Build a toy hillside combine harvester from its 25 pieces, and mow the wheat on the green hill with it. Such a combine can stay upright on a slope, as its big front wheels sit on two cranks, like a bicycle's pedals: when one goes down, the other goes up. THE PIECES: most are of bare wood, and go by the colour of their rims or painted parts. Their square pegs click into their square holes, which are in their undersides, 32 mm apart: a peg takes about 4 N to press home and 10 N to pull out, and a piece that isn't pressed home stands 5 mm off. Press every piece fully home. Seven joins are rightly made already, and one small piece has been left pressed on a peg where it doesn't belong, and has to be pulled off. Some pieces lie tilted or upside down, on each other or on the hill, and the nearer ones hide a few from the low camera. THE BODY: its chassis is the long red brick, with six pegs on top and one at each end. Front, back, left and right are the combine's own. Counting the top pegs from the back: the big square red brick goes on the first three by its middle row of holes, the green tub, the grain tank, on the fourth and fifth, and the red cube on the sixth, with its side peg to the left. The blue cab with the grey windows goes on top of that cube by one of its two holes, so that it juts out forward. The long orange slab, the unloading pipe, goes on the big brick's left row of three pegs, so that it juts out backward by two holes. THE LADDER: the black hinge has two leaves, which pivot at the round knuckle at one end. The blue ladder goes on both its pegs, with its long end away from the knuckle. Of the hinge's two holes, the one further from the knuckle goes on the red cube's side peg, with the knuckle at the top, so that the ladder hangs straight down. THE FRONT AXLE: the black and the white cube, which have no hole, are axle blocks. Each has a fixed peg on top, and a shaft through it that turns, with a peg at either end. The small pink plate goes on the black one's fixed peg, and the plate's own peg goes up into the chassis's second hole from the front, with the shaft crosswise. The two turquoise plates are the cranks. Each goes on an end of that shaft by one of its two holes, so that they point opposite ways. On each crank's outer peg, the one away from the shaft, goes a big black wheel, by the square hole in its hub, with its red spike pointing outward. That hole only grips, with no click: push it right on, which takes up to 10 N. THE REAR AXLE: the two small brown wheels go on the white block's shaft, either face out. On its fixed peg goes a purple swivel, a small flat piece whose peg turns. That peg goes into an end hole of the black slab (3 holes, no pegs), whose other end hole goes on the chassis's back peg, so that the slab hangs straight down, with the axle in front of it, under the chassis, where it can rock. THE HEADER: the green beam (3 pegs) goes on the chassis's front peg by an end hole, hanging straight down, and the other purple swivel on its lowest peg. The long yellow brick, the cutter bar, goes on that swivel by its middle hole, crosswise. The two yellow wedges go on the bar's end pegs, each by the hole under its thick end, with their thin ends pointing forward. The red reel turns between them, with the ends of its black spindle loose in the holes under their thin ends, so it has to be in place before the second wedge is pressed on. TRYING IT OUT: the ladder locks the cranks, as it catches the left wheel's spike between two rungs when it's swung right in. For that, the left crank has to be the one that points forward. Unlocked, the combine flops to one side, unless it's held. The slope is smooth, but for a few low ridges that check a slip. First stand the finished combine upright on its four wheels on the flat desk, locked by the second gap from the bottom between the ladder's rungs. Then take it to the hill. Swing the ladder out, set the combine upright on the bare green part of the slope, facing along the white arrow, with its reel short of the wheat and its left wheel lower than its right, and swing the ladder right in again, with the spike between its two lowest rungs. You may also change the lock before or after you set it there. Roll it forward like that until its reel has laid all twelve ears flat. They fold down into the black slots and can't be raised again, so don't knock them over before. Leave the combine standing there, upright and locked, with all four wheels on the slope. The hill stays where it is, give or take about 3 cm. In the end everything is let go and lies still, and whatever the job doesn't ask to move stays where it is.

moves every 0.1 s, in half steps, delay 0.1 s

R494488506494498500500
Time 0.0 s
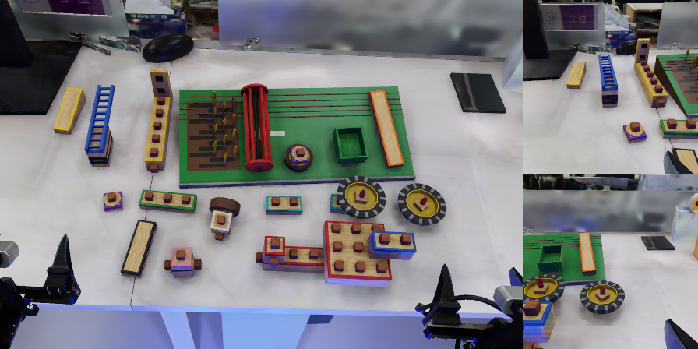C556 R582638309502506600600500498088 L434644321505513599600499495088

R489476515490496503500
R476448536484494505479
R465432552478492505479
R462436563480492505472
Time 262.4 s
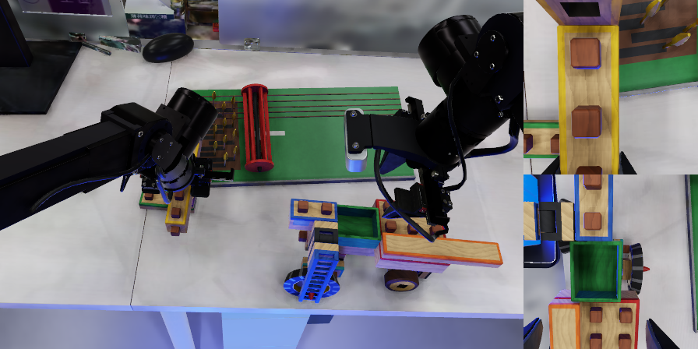C556 R548619328472596500505501600064 L480661354504592538600499494031

L498486496
L500486500
L500486504
L500486504
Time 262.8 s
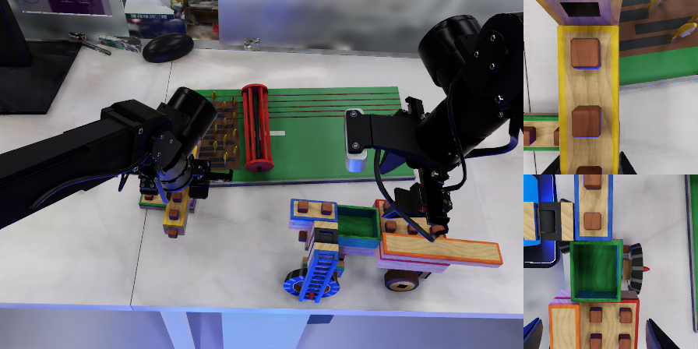C556 R548619328472596500505501600064 L479661353503593536600500494031

L502488504
L502488504
L500490504
L500492502
L500492500
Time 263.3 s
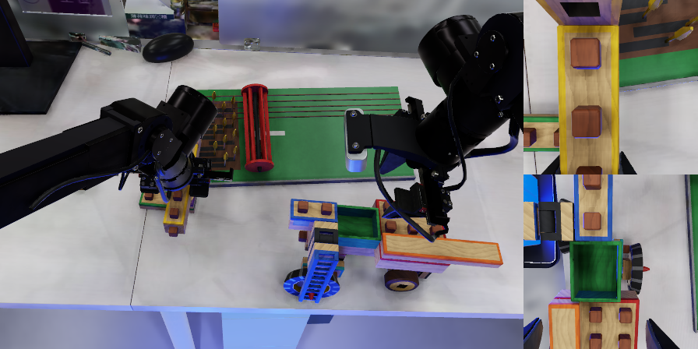C556 R548619328472596500505501600064 L479661353503593536600499494031

L500494502
L498496502
hold
hold
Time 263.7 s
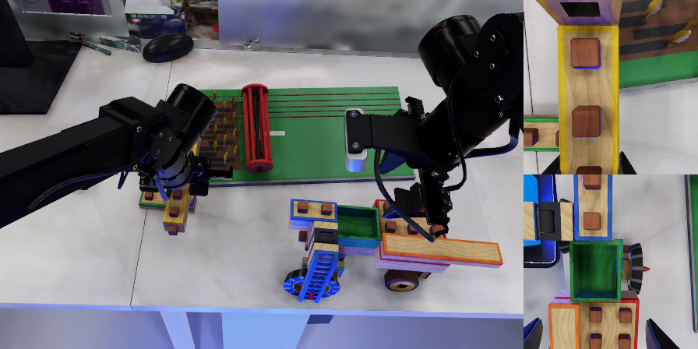C556 R548619328472596500505501600064 L479660353503593537600499494031

hold
L502502498
L506504498500502500490
L504506498
L504508498
L504512500
L504514500
L502514500
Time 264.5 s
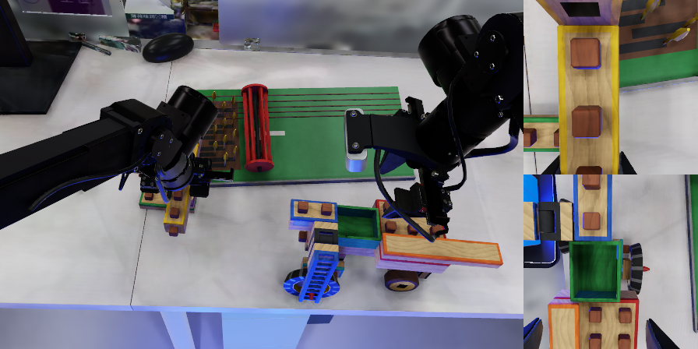C556 R548619328472596500505501600064 L479660353503593537600499493031

L502514500
L502512500
L502510500
L500510500
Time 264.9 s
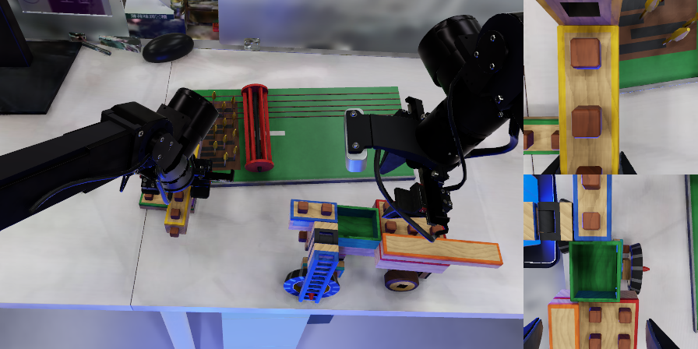C556 R548619328472596500505501600064 L480661353503593538600499493031

L500510500
L502510500
L502508498
hold
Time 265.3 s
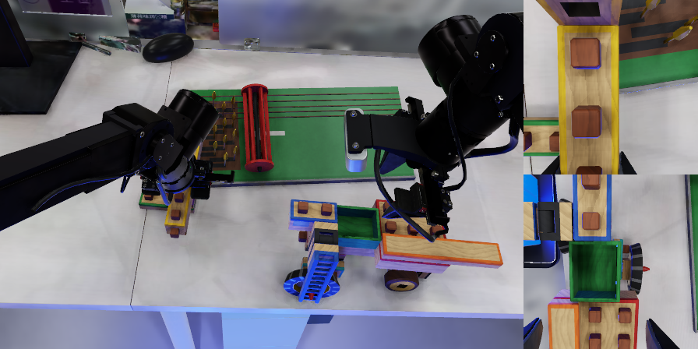C556 R548619328472596500505501600064 L480662353503593538600499493031

hold
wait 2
L500510498
L500518498498502502490
L498524494496502502490
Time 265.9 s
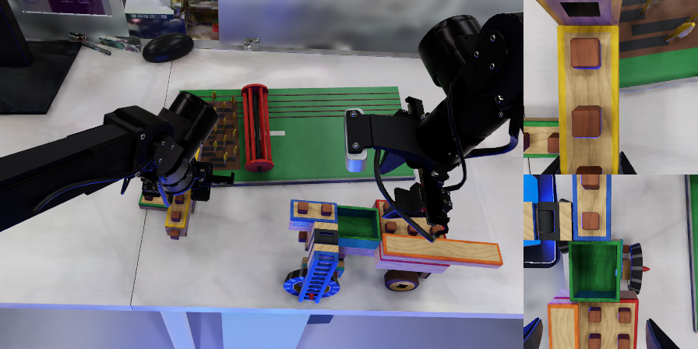C556 R548619328472596500505501600064 L480663353503593538600499493031

L495528490494502504490
L495526490492500504490
L493520490492500502490
L495520490492500502490
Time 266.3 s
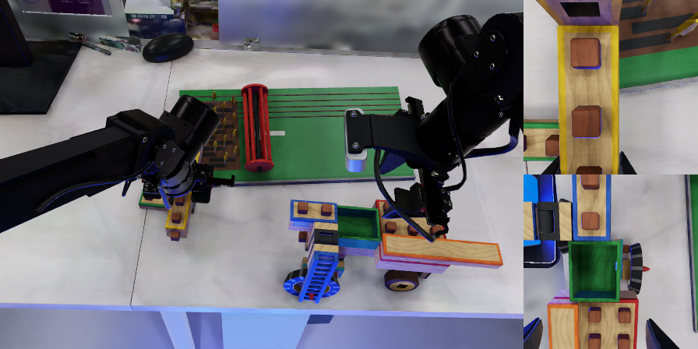C556 R548619328472596500505501600064 L480664353503593538600500493031

L495520490492500502490
L495520488492500502490
L500508494496500500490
L502496500500500498490
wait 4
R496496506504494506496 L502488500
R491494511509488513500 L502478500
R477484521522472529488 L504456502502498496490
R468474528531462540490 L506440504503496490490
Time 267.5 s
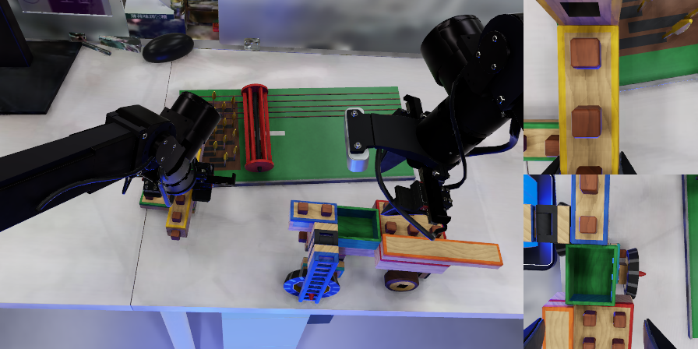C556 R547619329467595502500498600059 L480662353503593536600500492031

R464460534541454546494 L521434511508488471490
R466456534547452545500 L535438516511482455490
R472448532555452543500 L545442521512478439490
R476444530559452542500 L554442523512478429490
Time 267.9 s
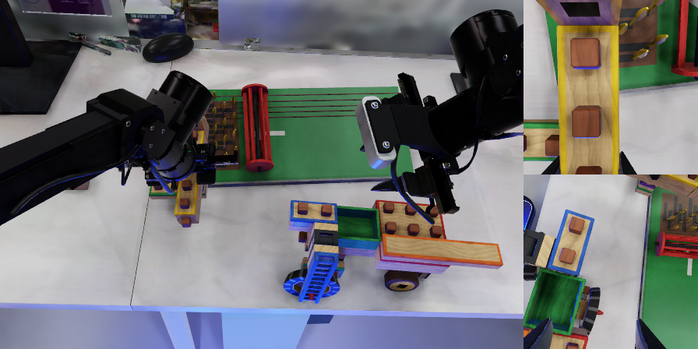C556 R543614334443581511479473594051 L485653354518590541598481499031

R480438525563456538500 L556430523511480423490
R483436521564458536500 L557420518511482421490
R489432517568460534500 L553406509509488419490
R495432512570462532500 L548396503509494417490
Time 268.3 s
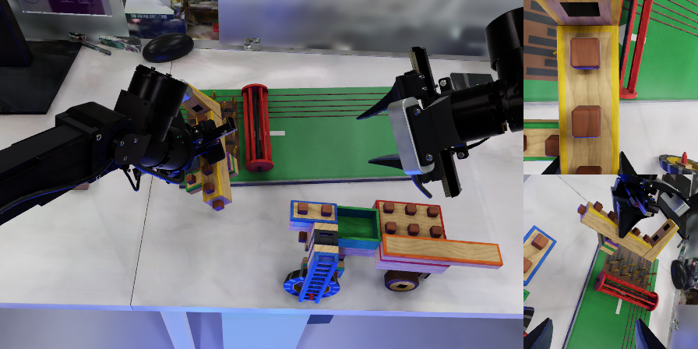C556 R541605339422560519467435569051 L494643357548573549580440511031

R501434508570466530500 L544386491507502417490
R502434504568468528500 L543378483507510417490
R502446500553476521500 L553374477505520420490
R502460496541482515500 L561374476503526422490
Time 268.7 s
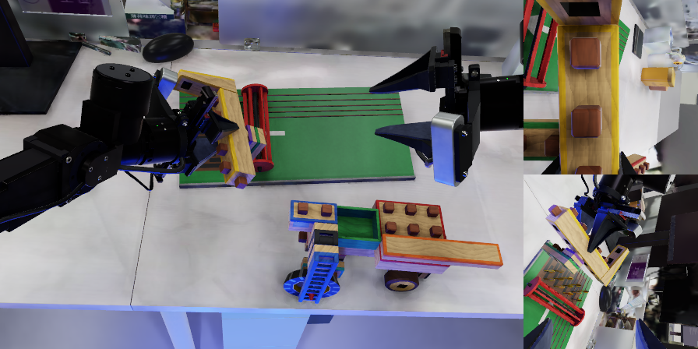C556 R542595341410537522471410532051 L501625355576542550542410511031

R502476496523490509500 L574380469501534426490
R500486496510496505500 L582388465500542430490
R498490498 L581404447498552438490
R498490498 L572406433498558444490
